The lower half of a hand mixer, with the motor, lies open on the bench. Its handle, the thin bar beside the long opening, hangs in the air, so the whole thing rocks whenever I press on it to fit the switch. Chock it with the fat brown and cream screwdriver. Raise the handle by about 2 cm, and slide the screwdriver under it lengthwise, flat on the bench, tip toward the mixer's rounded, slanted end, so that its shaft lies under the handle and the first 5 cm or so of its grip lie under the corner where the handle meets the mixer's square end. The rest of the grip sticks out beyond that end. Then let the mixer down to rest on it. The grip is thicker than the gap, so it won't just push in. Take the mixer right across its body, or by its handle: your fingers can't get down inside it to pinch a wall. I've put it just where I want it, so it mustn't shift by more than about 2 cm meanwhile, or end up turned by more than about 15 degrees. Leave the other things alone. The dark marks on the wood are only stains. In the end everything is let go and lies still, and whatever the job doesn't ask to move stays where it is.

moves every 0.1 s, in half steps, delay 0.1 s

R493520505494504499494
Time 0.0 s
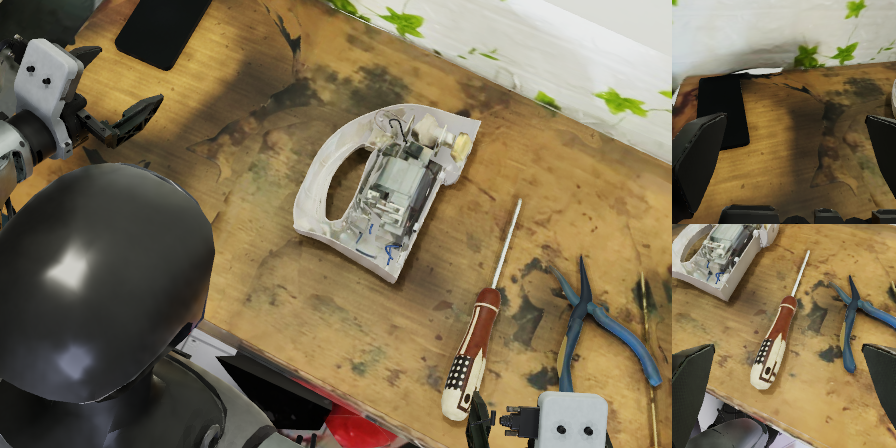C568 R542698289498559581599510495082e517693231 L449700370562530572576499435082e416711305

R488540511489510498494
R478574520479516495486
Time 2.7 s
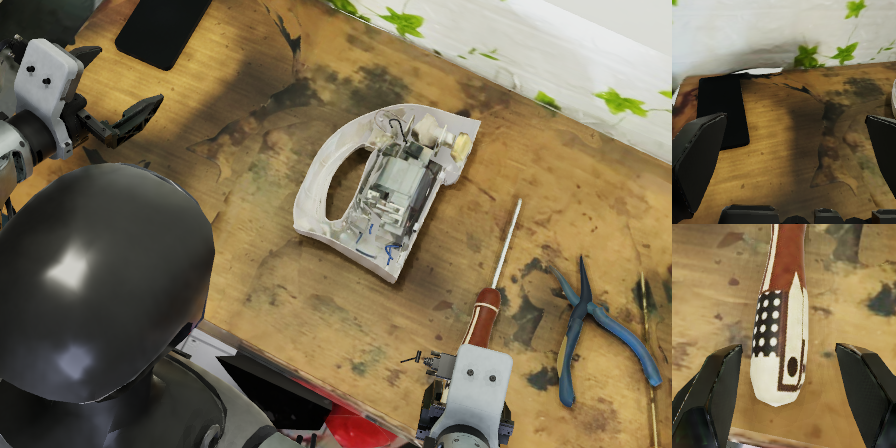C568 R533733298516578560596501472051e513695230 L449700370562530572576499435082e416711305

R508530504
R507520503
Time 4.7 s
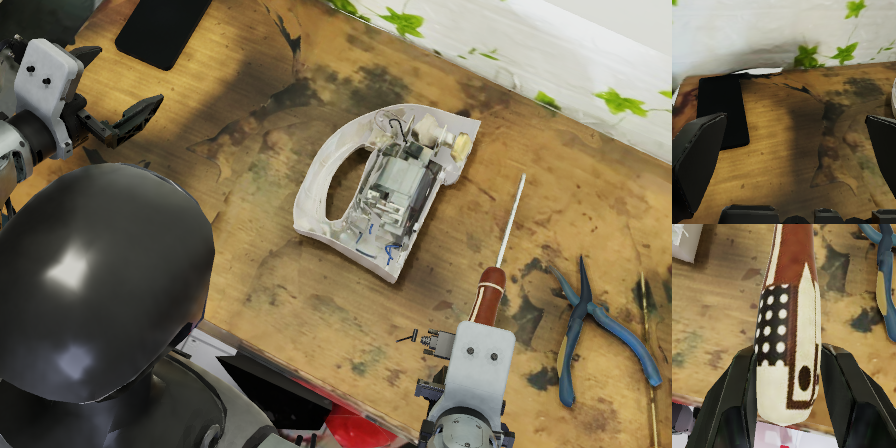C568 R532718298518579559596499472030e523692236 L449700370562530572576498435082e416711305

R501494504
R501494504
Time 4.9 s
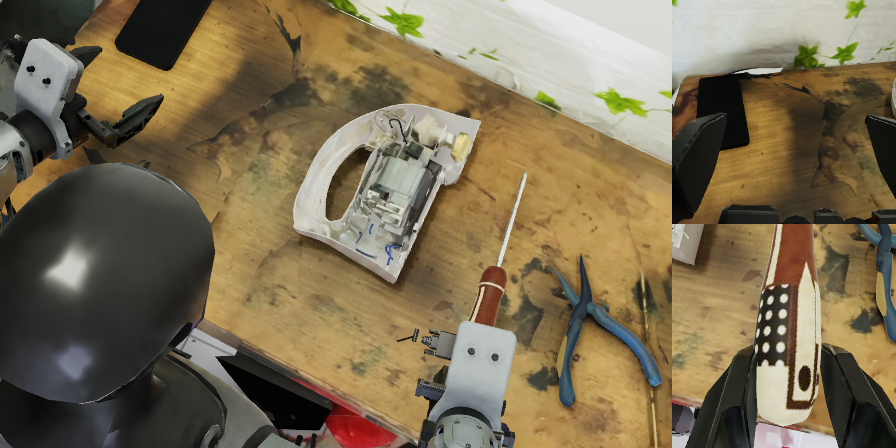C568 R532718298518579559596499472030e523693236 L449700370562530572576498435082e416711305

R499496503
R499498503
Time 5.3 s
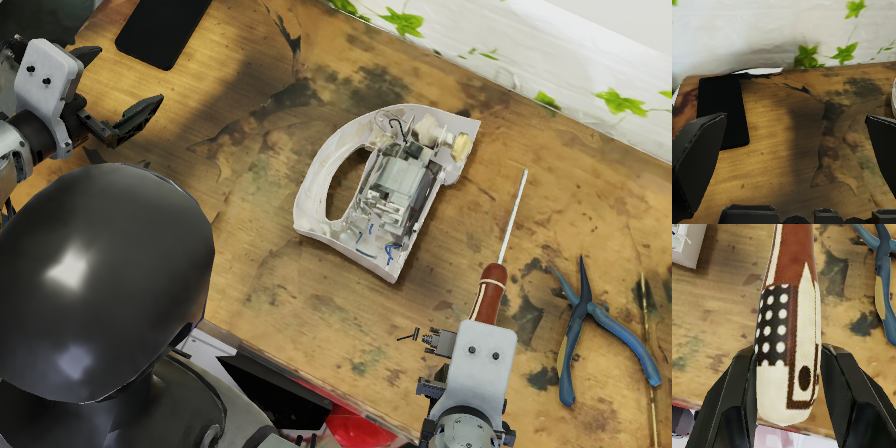C568 R532717299518578560596499473030e523693236 L449700370562530572576498435082e416711305

hold
hold
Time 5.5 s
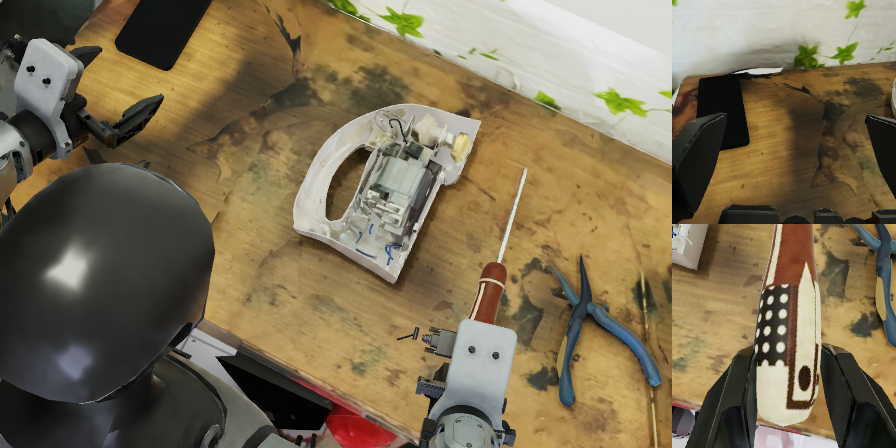C568 R532717299518578560596500472030e523693236 L449700370562530572576498435082e416711305

R479502512 L517506500492500506500
R459502526500496500490 L533512502484498509500
R415502546499488503490 L552520501476498514491
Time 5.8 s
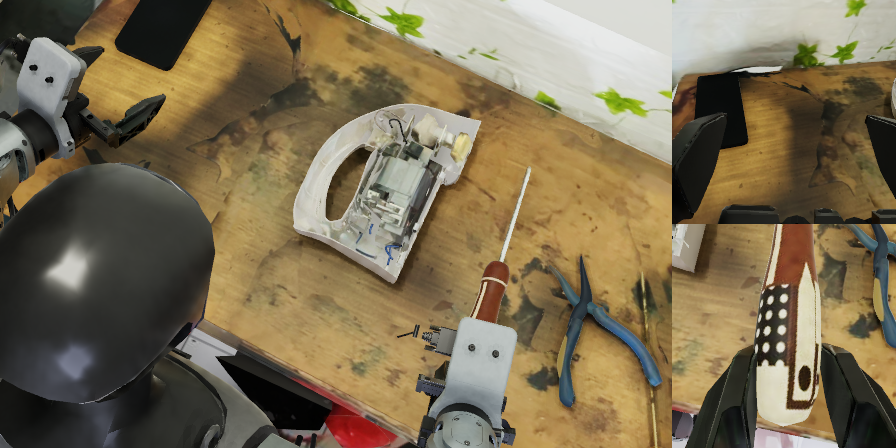C568 R531717300519578560596498472030e525691237 L452700370562533571576497435082e418711308

R388504560501484504490e567452551 L555528499471496518491
R365508568499484506490 L558532496468498520490
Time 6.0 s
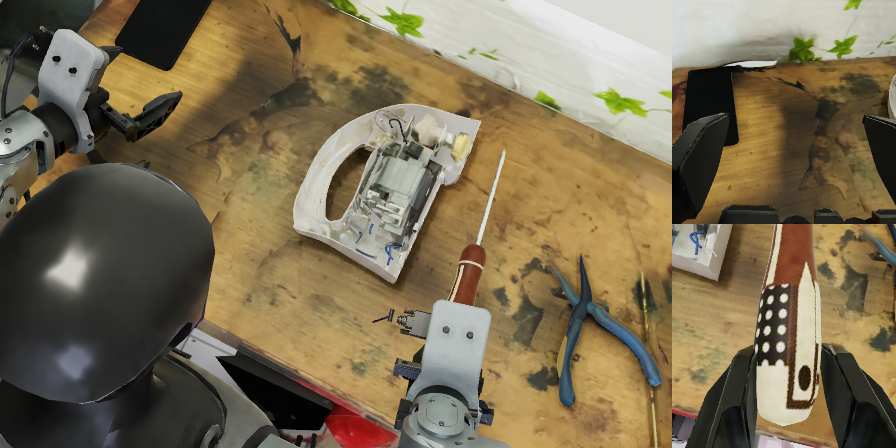C568 R524716307518577562597496477030e530688241 L455702372557541571579498438074e419709314

R347516571497486509490 L569528487464504515494
R343524562490486510490 L575524485465506512491
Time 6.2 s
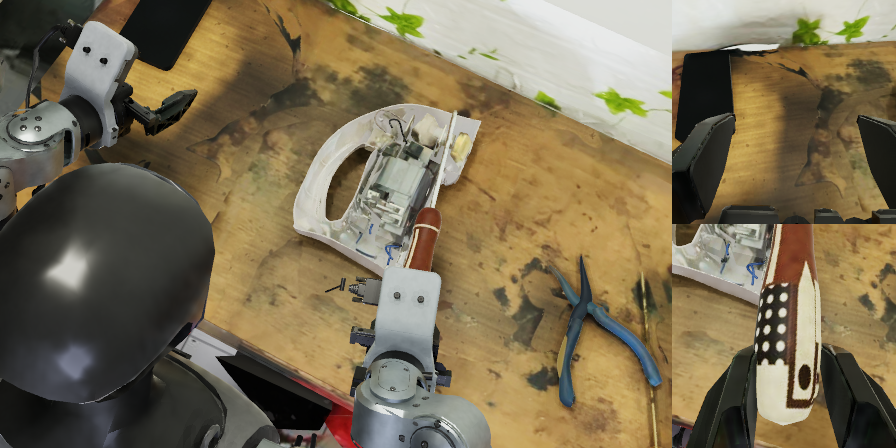C568 R512714317514573567598498481030e535688254 L460704372553551568580496440070e419706320

R346536552483484507490e463536686 L570526489466504514494
R360536550483484500490 L563528493468500517492e516462547
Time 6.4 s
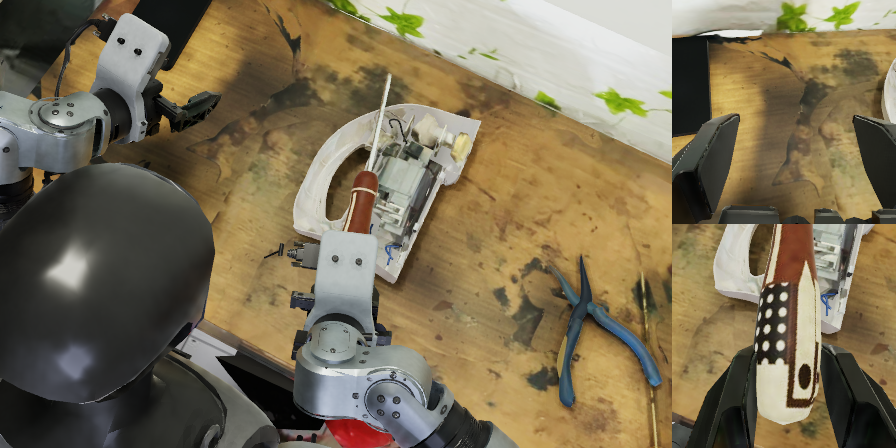C568 R496715323506575566599503488030e533690272 L467706371552559562579493439064e422703324

R372532557488486494490 L563526496468500517494e513456547
R408556532493492493490 L560526500468498517491
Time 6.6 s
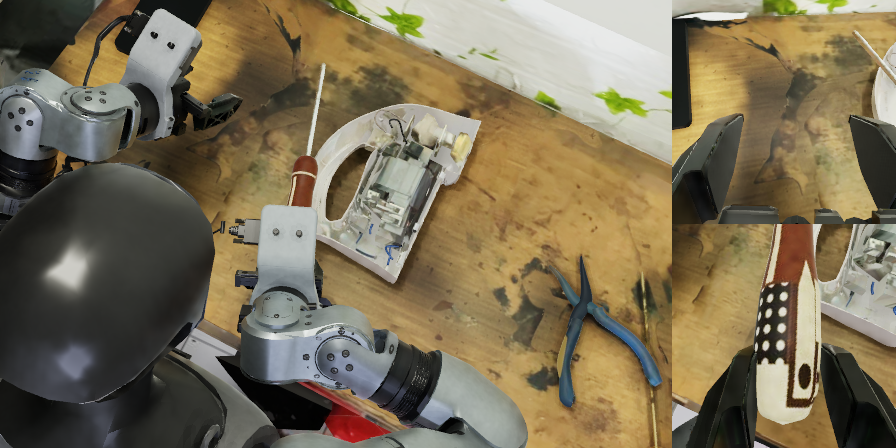C568 R483716328502577564600502494030e527690286 L471708371548567557580493440060e424699329

R441582506495496493490 L564526497467498515494
R479588488 L563530496468494517492
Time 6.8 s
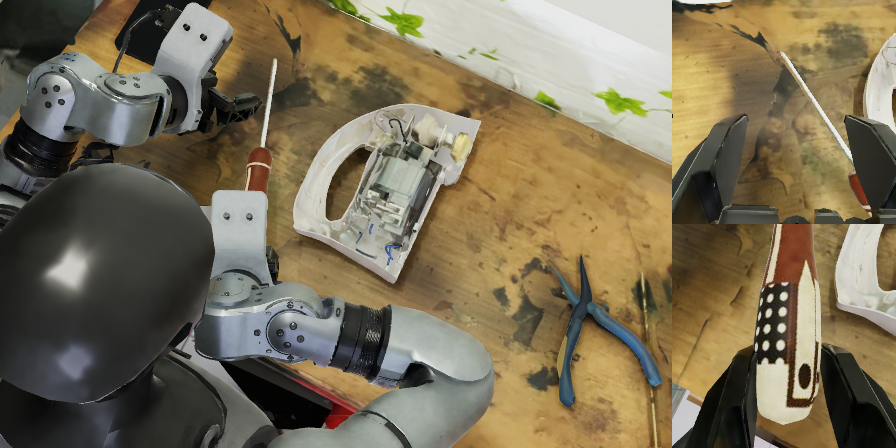C568 R478724328504580560600500493030e523691291 L477710371545574550581491441054e428697332

R487572487507498495490 L565530492470494516494
R492550491508496497490 L562534484474494518493
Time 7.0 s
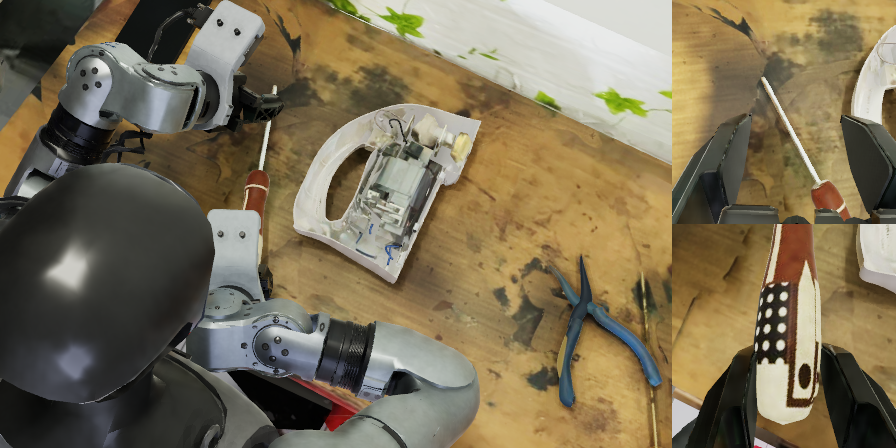C568 R477732326504580560600500494030e521695288 L484714369542581542581488443050e435696333

R494534499508496497490 L556536483480490521500
R492514503507496500490e494514485 L558542472485488517500
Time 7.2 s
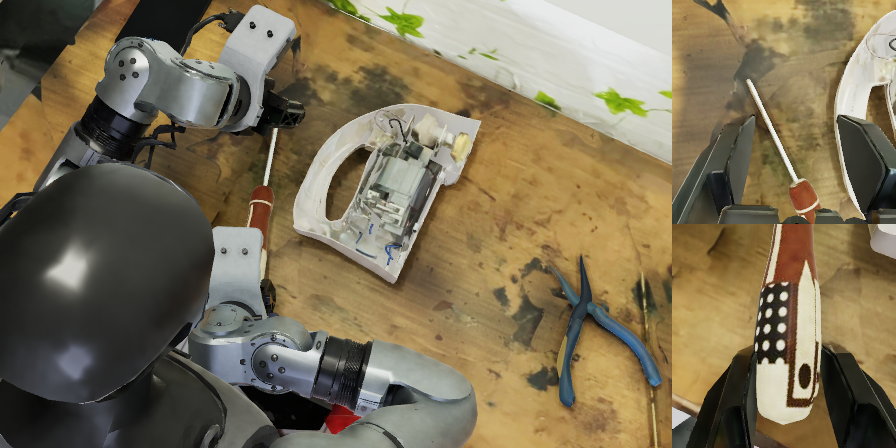C568 R477736326506579561600498493030e521697286 L489717367536586536583488446046e442695333

R492504503506496501490e495512489 L558542468490486517500
R493498500 L550534473495488513500
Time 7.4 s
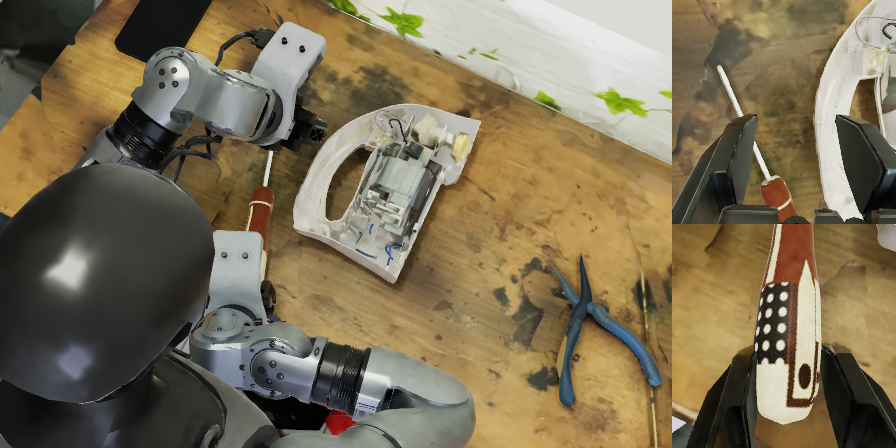C568 R477737326505579562600499492030e521698285 L494722364530590533586489449046e447695331

R494496502 L542526481498490511500
R494496502 L526510492502494506500
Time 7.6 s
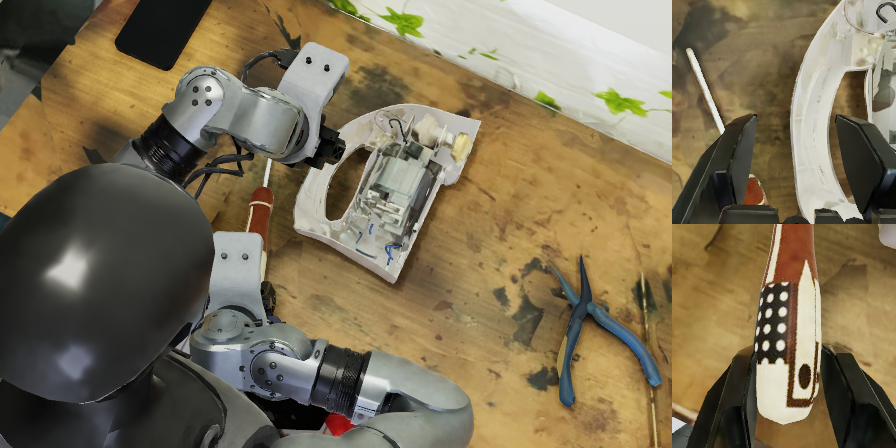C568 R477737326506579562600499493030e520698285 L497726361525591531588492453046e450695330

R494494502 L514496500
R496494501 L509486506
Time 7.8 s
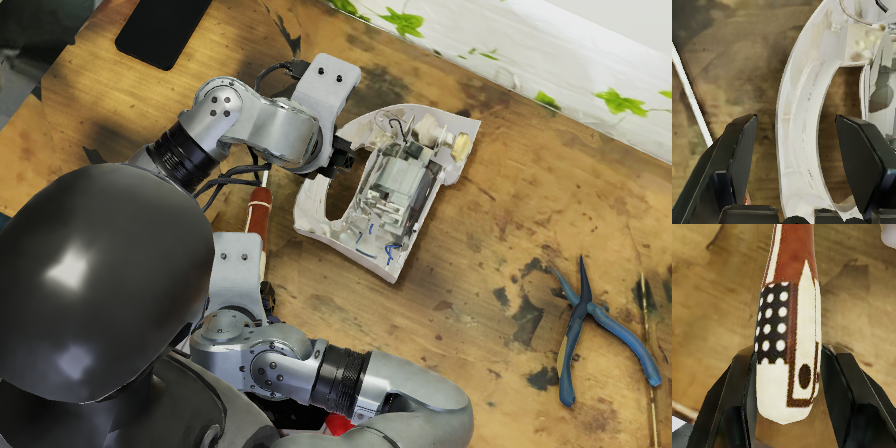C568 R477737326505579562600499494030e520698284 L498727360523592531589493454046e451695329

R496494501 L509486506
R497496502 L509486506
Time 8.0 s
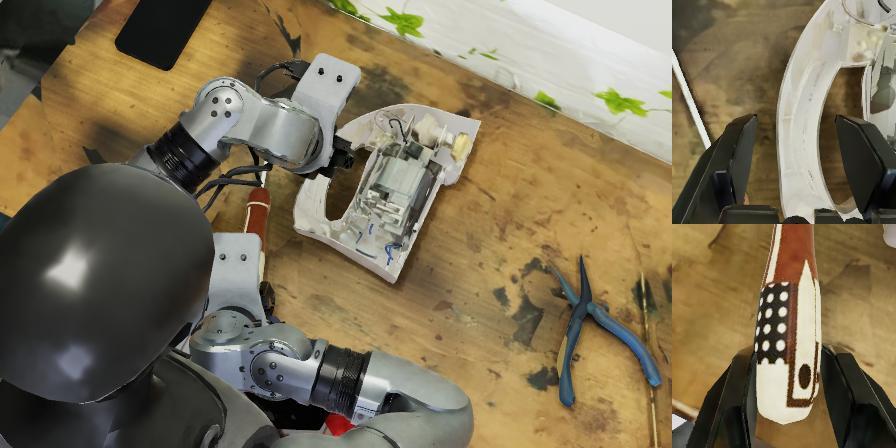C568 R477737326504578562600499495030e520698284 L498727360523592531589493454046e451695329

R498496501 L509484506
L507488503
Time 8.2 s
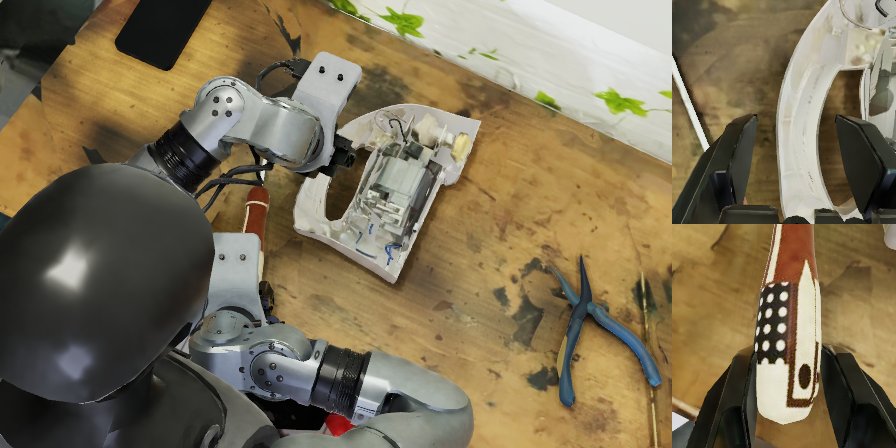C568 R477737326504578562600499495030e520698284 L499726361524591533588494454046e451695329

L504494502
hold
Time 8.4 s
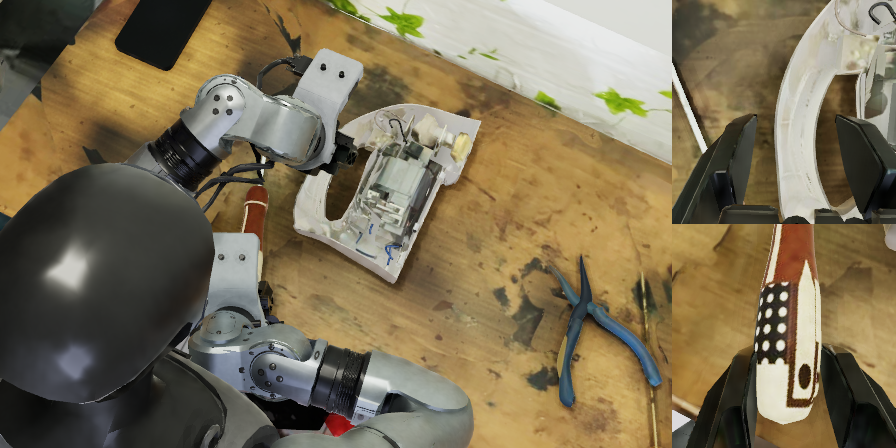C568 R476736326504578562600499495030e520698284 L499726361524591533588494454046e452695330

hold
hold
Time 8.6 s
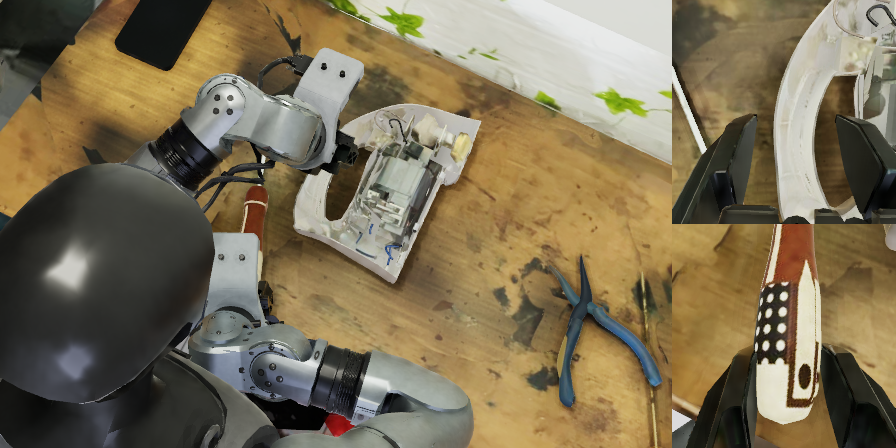C568 R476736326504578562600499495030e520698284 L499726361524591533588494454046e452694330

hold
L504514499
L509528499500502500500
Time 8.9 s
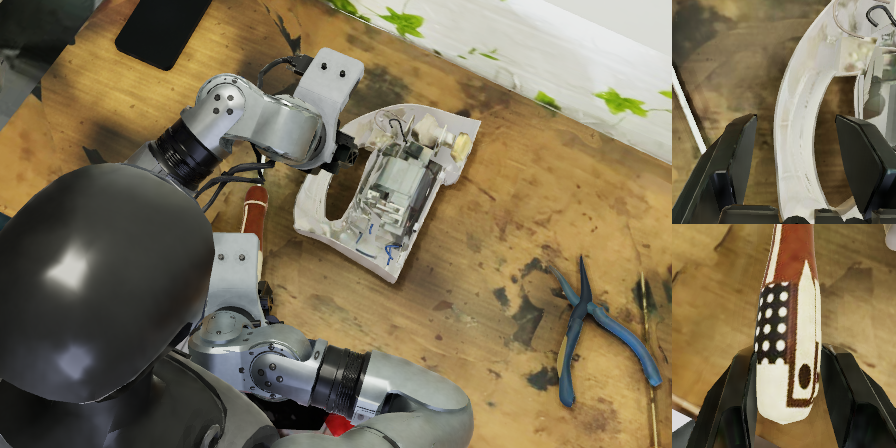C568 R476736326504578562600499495030e520698284 L499726361524591533588493453046e452694330

L506538498
L502542499
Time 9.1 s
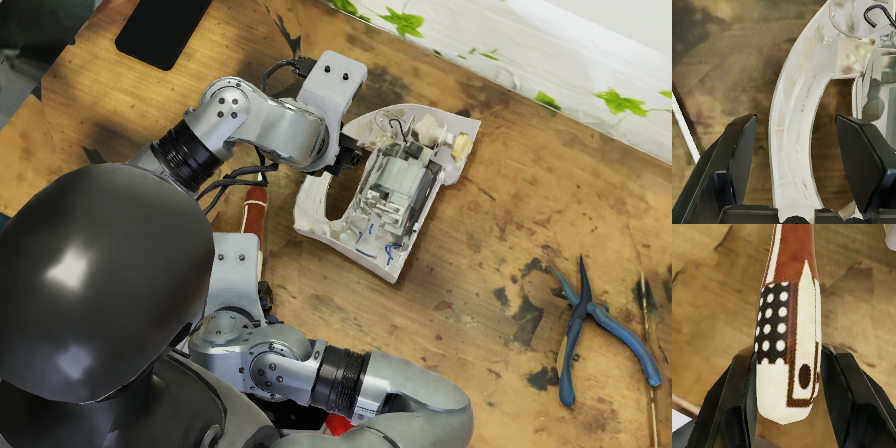C568 R476736326504578562600499495030e520698284 L500728361525591534588493453046e452695329

L499542498
L497538499
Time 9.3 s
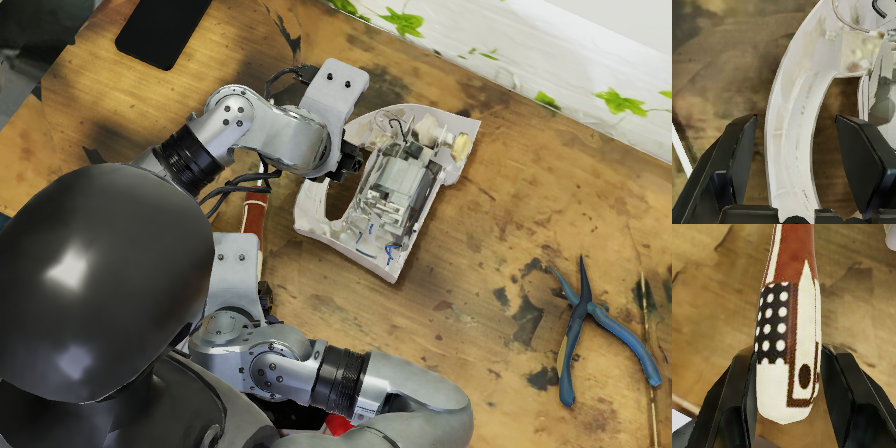C568 R476736326504578562600499495030e520698284 L501732361525591533588493452046e451695329

L496526498
L497514499
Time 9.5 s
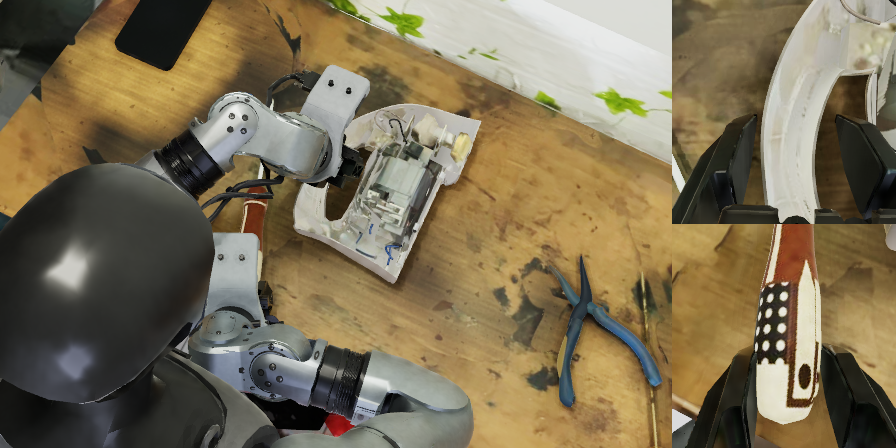C568 R476736326504578562600499495030e520698284 L501734361525591533588493452046e451696329

L497508499
L496506498498500501460
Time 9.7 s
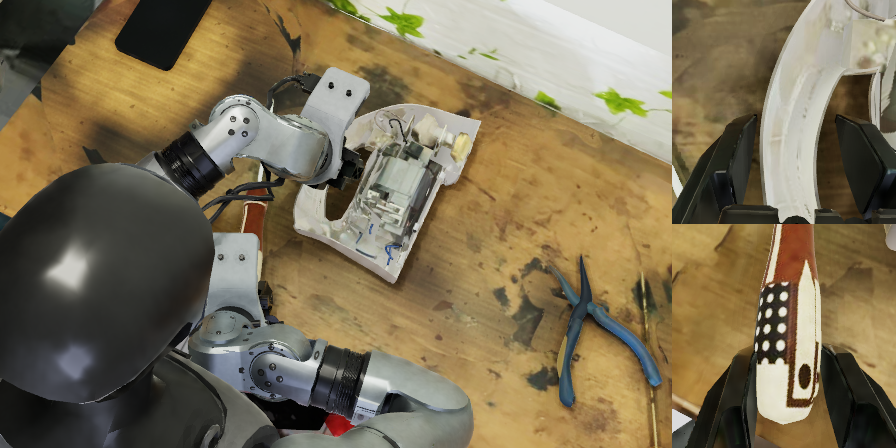C568 R476736326504578562600499495030e520698284 L501734361525591533588494452046e451696329

L497504499500500500460
L499504496499500498469
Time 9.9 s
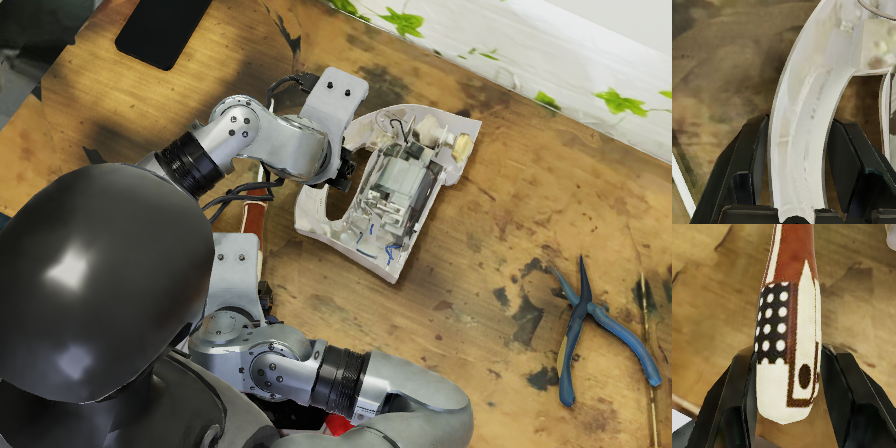C568 R476736326504578562600499495030e520698284 L500735362523591534588495453028e451696329

L501502494499502498473
L502502496497502499473
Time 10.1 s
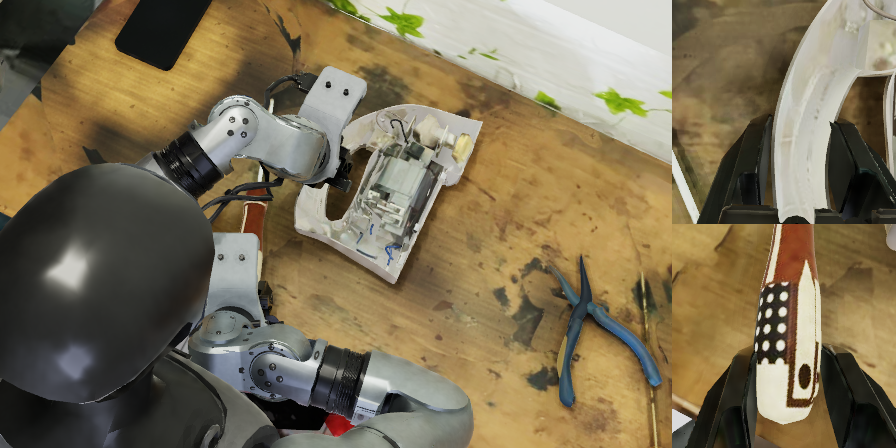C568 R476736326504578562600499495030e520698284 L500735362524591535588495454028e451696328

L502502496497502499473
L502498496499502503490
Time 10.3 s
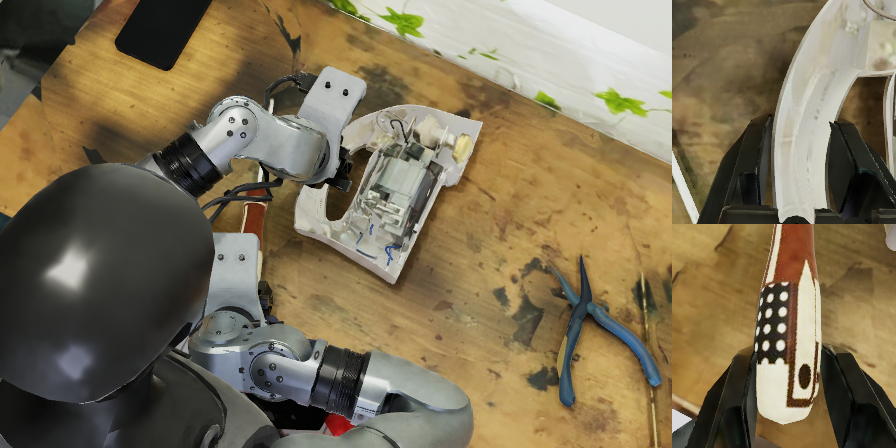C568 R476736326504578562600499495030e520698284 L500735362524591534588494454028e451696328

L502494496502502506490
L502488496505500511490
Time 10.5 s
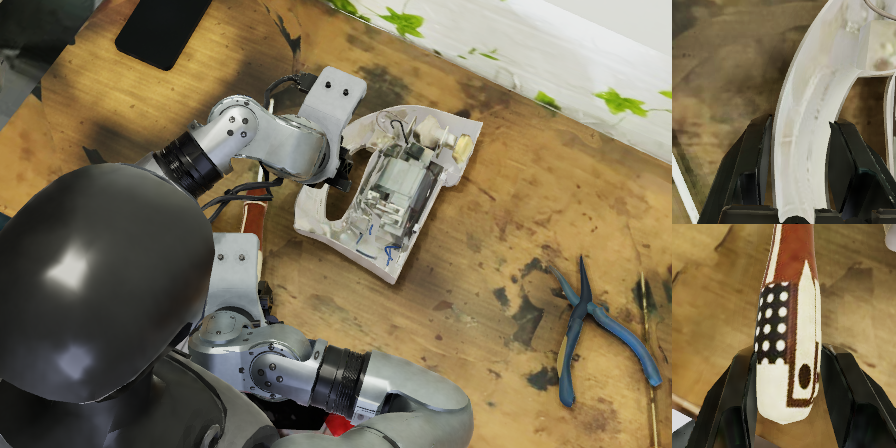C568 R476736326504578562600499495030e520698284 L500735362523591534588496453028e451696328

L505484497506500513490
L506478498509500513490
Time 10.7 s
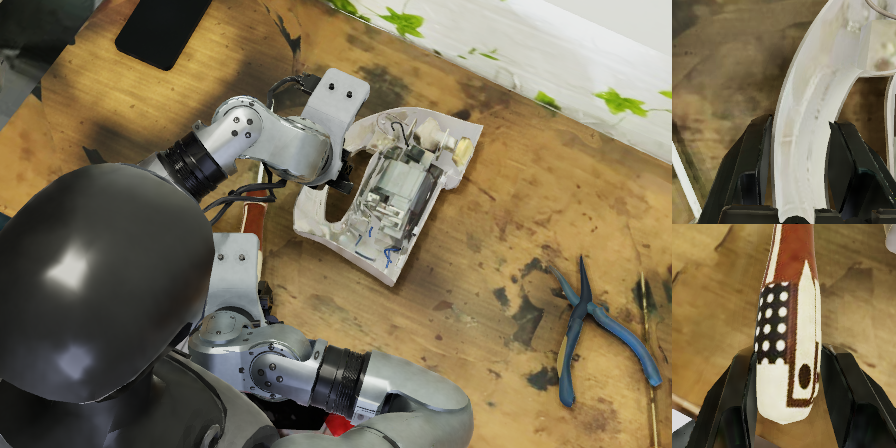C568 R476736326504578562600499495030e520698284 L500734361519592535588500453028e453695328

L509476499510500515490
L509476499509500513490
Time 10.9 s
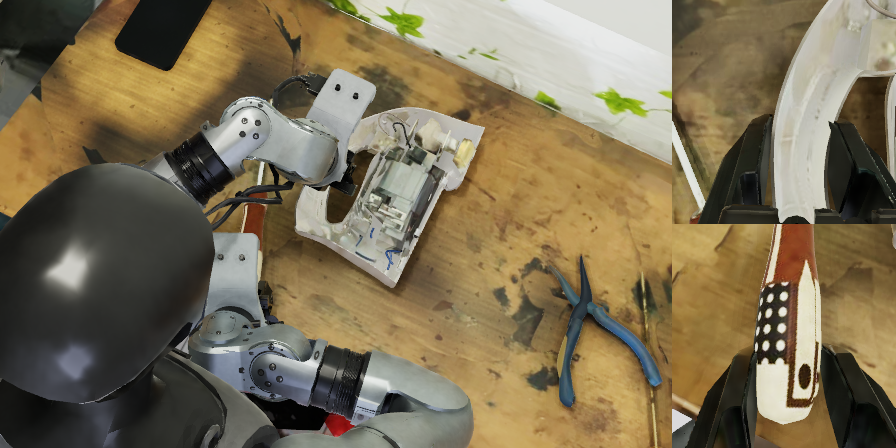C568 R476736326504578562600499495030e520698284 L500733361515592537588505453028e454694328

L508480502508500512490
L505484504506500505490
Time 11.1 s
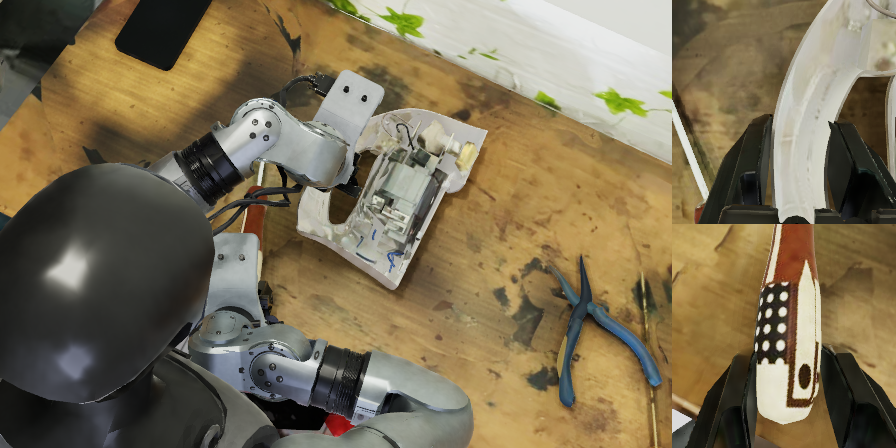C568 R476736326504578562600499495030e520698284 L500731360511591539588510453028e456693328

L505488504
L505490504
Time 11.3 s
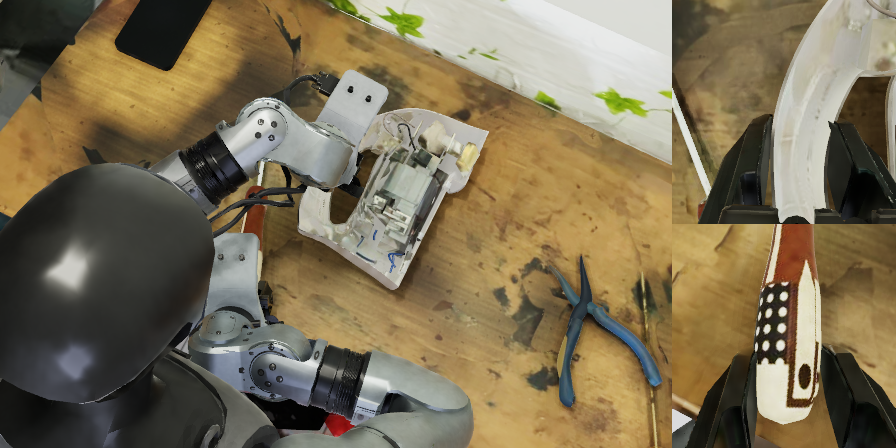C568 R476736326504578562600499495030e520698284 L501731360510591539587510453027e457693328

L505490504
L505490504
L505490504
L505490504
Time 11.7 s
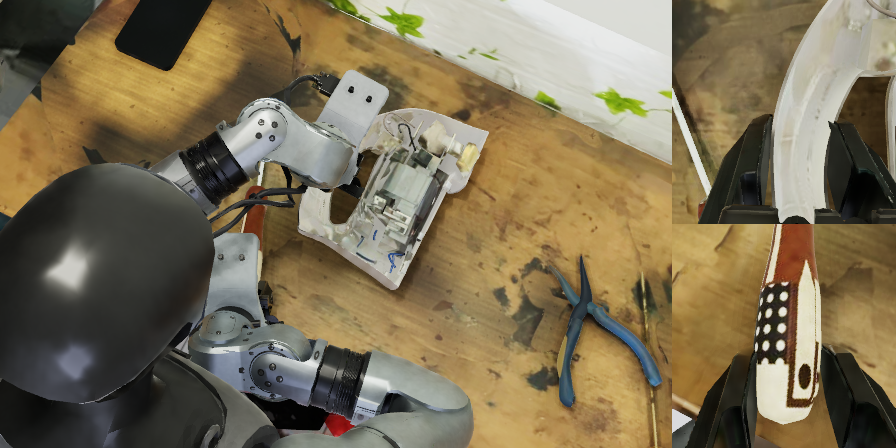C568 R476736326504578562600499495030e520698284 L501731360510591540587511452027e457693328

L502492503
L502492503
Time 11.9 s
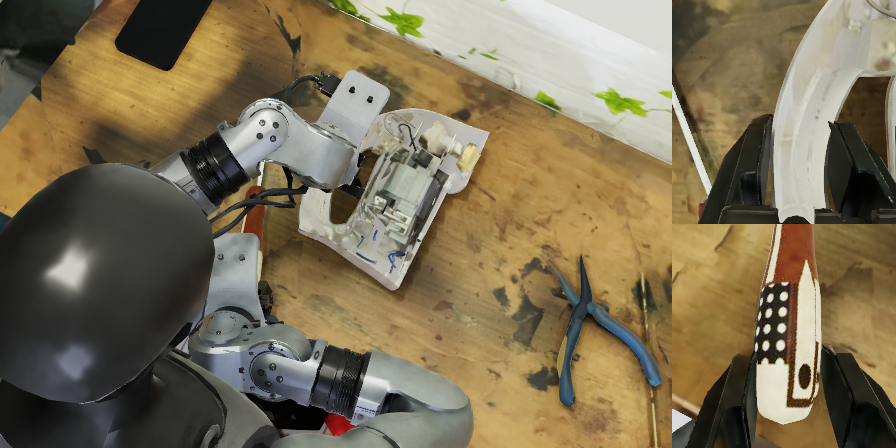C568 R476736326504578562600499495030e520698284 L501731360510591540587512452027e457693328

L502494503
L504494502
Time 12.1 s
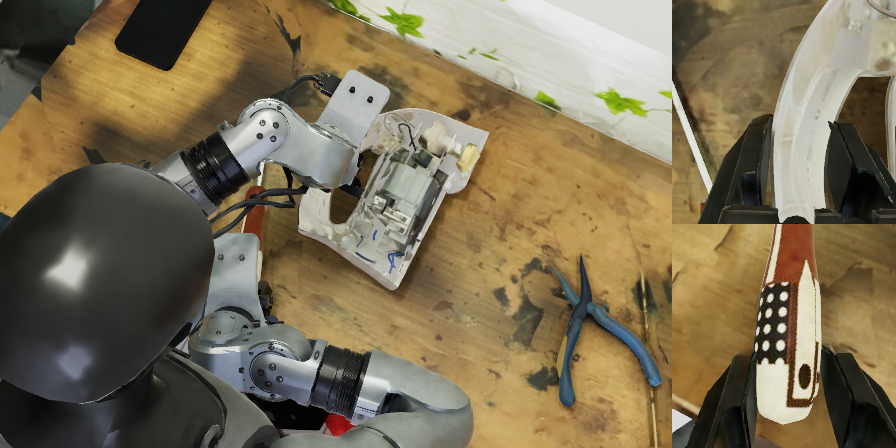C568 R476736326504578562600499495030e520698284 L501731360510591540587512452027e457693328

L504496502
R503502501500506500490 L504494502
R506502501500512500490 L504490502
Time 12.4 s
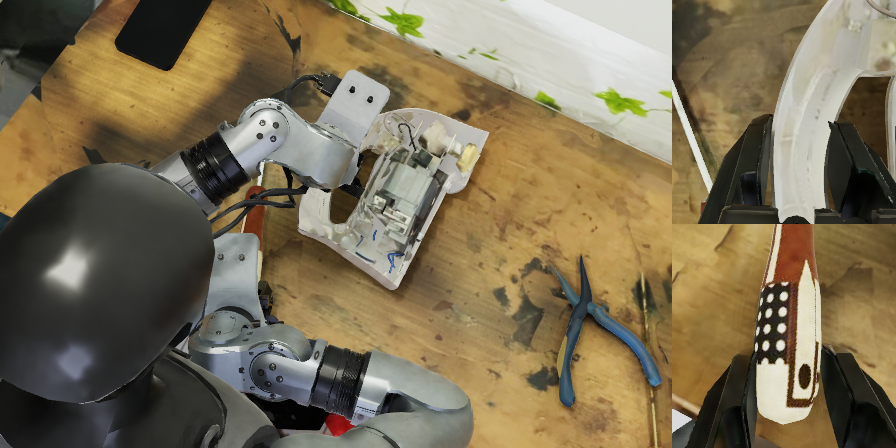C568 R476736326504578563600499494030e520698284 L501731360510591540587512452027e457693328

R510502500499520498490 L503490501
R514502500499524498490 L503492501
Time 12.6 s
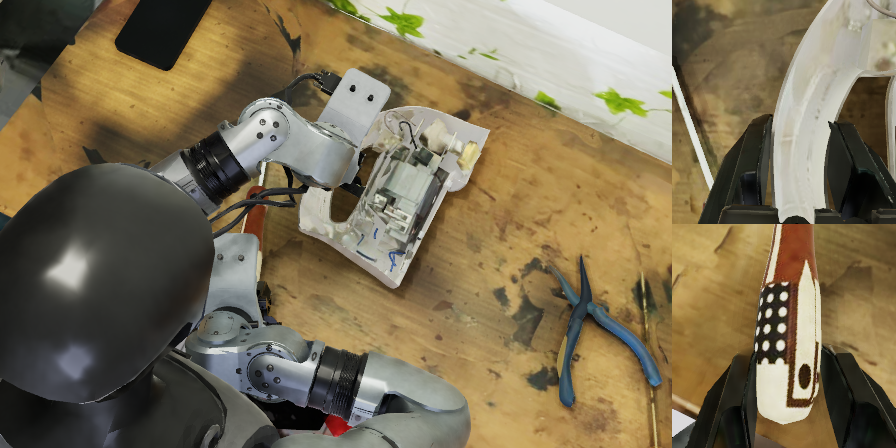C568 R476736326507578562599499490030e519699284 L501730361510591541587512453027e457692328

R513502498499524498490 L502496499
R516504499500524500490
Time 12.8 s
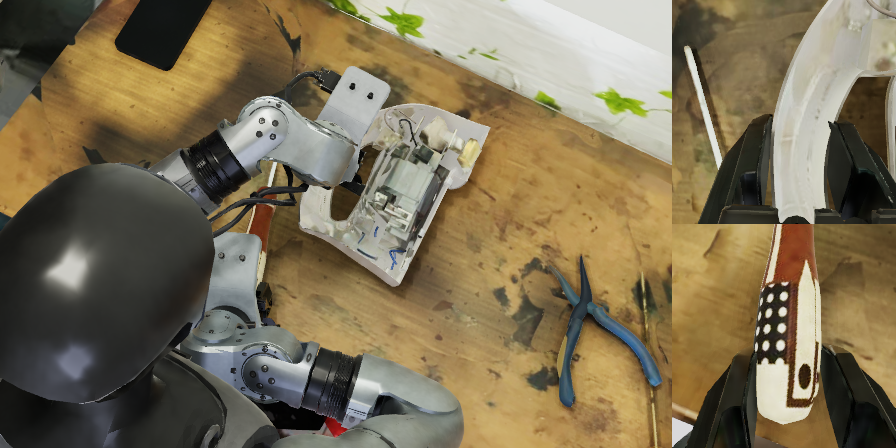C568 R477736326511578561599499483030e518700284 L501729361510591541587512453027e457692328

R516504499500524500490
R516504499499524498490
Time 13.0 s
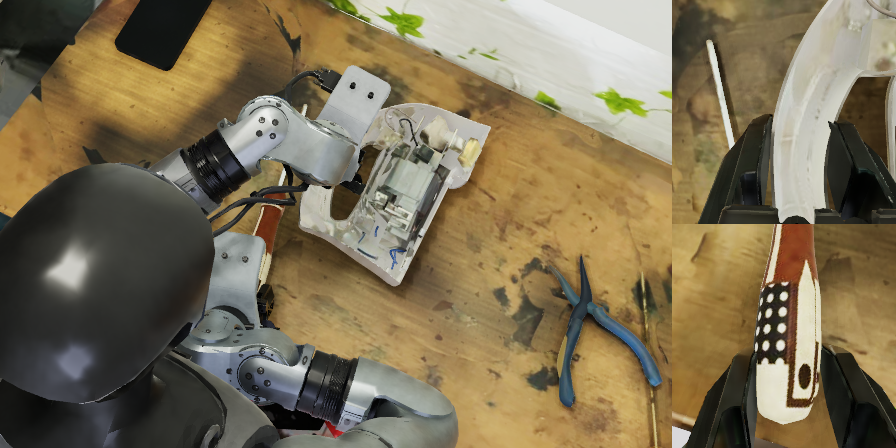C568 R478736326515578561597499476030e517701283 L501729361510591541587512453027e457692328

R513502498499524498490
R513502498499524498490
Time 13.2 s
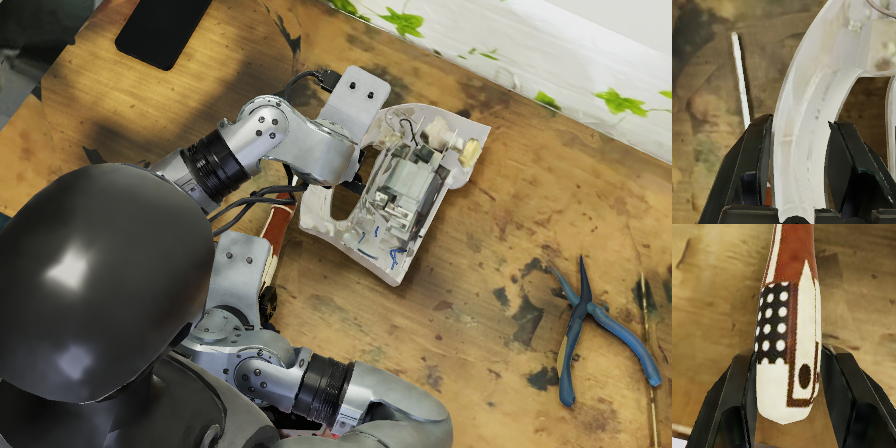C568 R479737325519579559595500469030e513704279 L501729361510591541587511453027e457692328

R521500505501522494490
R531500513502520489490
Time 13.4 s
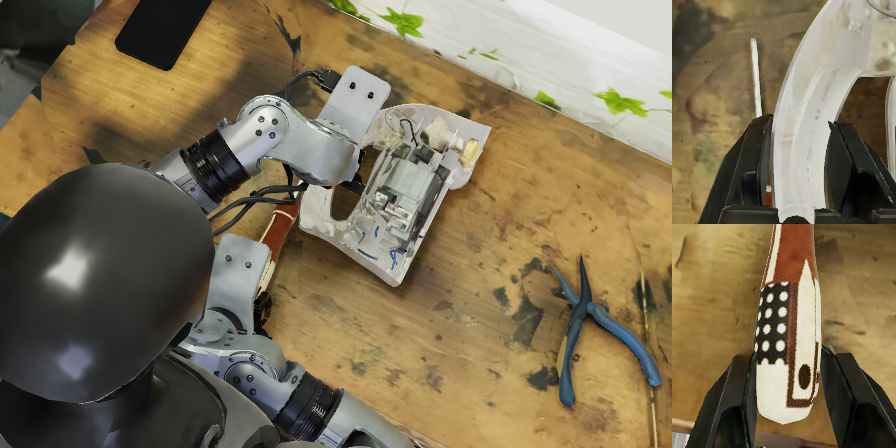C568 R479737325521579557593502462030e508708274 L501729361510591541587511453027e457692328

R534502521503514491490
R520504525501506497490
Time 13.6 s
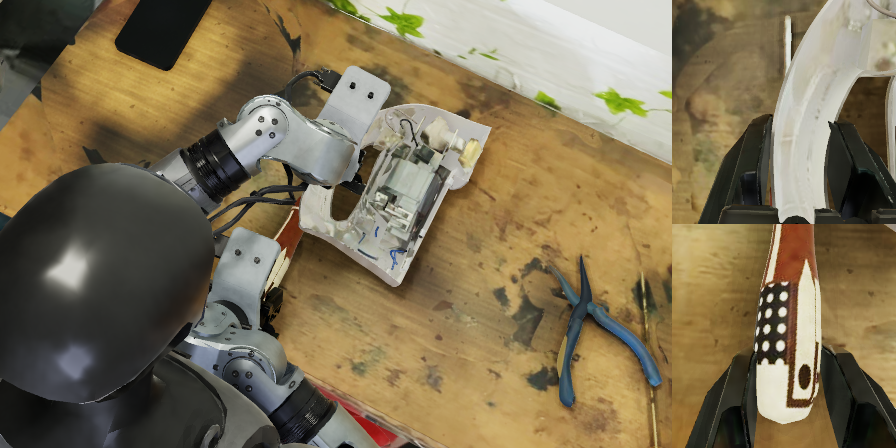C568 R482736327527578557590500457030e506709272 L501729361510591541587511453027e457692328

R518504526e490500507 L500502500
R511506524e486502505 L500504500498500497490
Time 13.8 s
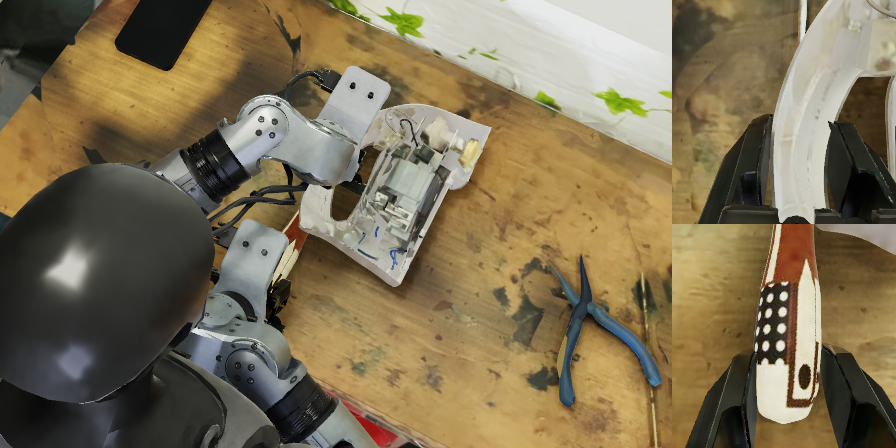C568 R485736330529577557589499455030e505709272 L501729361510591541587511453027e457692328

R503508512 L498510501495500493490
R502508503 L497514499494500492490
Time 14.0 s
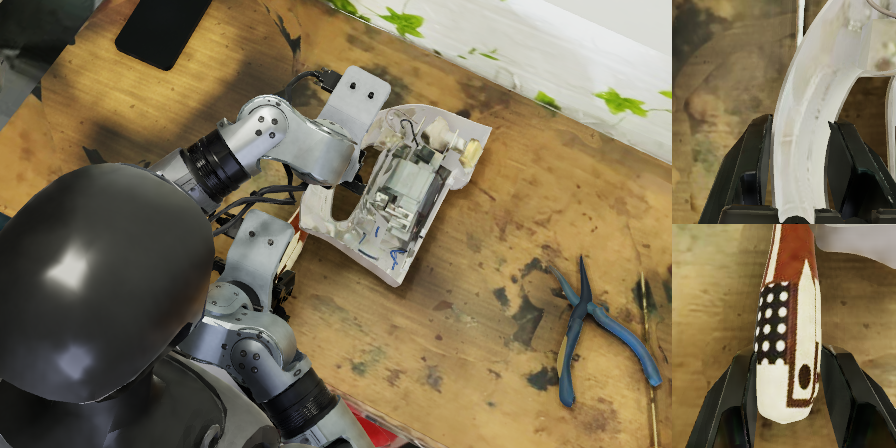C568 R486737332529577556589499455030e504709273 L502729360513591540587509452027e457693328

R496506498 L494520502493498490490
R493504497 L494520502493498490490
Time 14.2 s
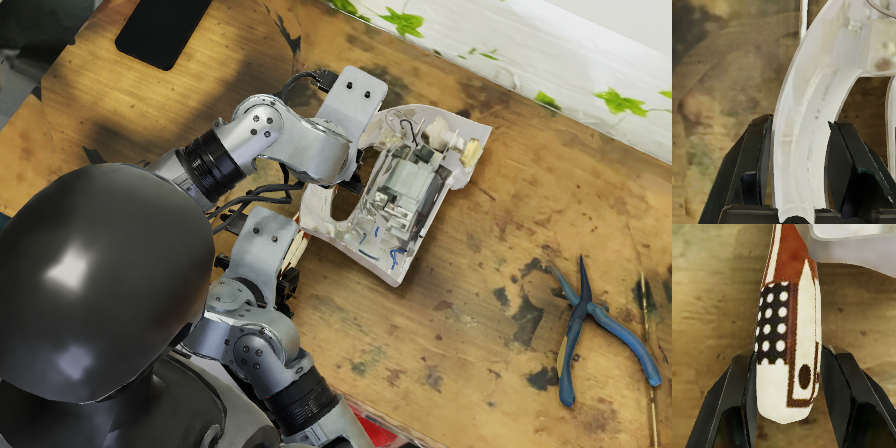C568 R486737332529577556589499455030e504709273 L501731361514591538588506452027e455693328

R494506495e482504491 L497518502495500489490
R492506496e478506489 L497516502495498489490
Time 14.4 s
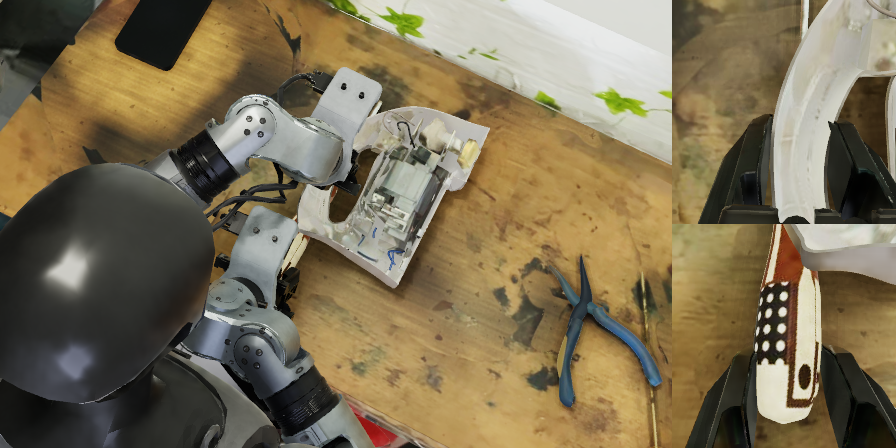C568 R486737332529577556589499455030e503710272 L501732361518591536588502452027e454694328

R493504497 L494516502495498493490
R493504497 L492516503495498496490
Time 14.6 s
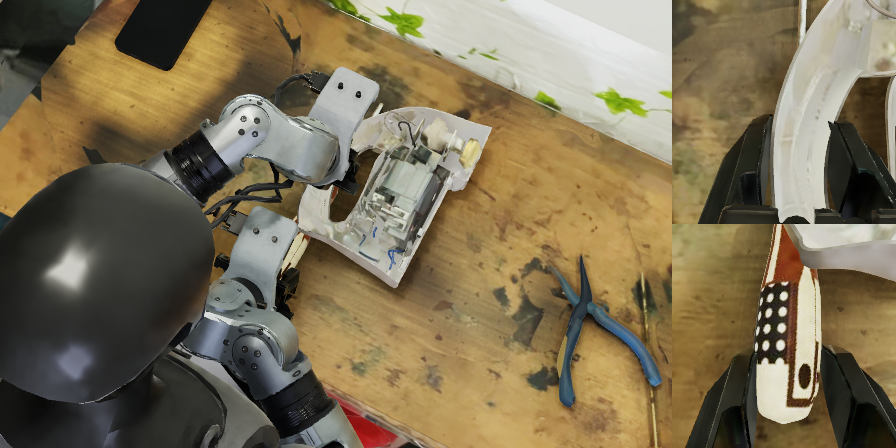C568 R486737332529577556589499455030e502710272 L501732361521591536588499452027e453695328

R495504496 L493514500
R495504496 L491512501
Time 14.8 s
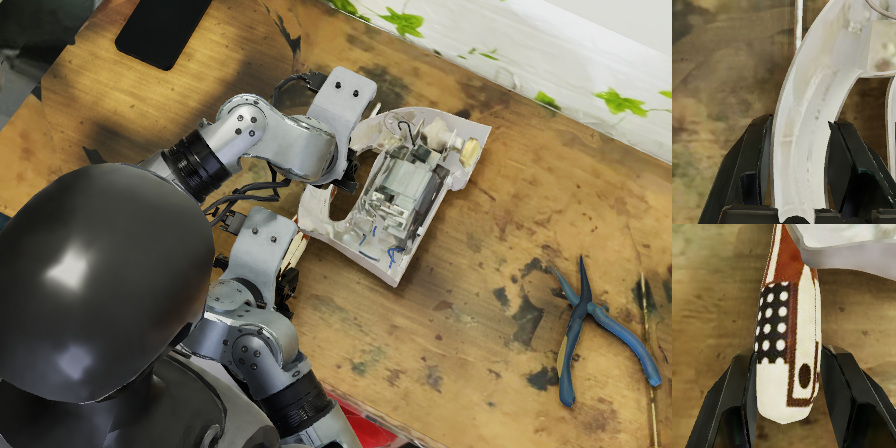C568 R485737332529577557590499456030e502710272 L501733361522591535587497452027e453695329

R498504497 L493510500
R498504497 L496508501
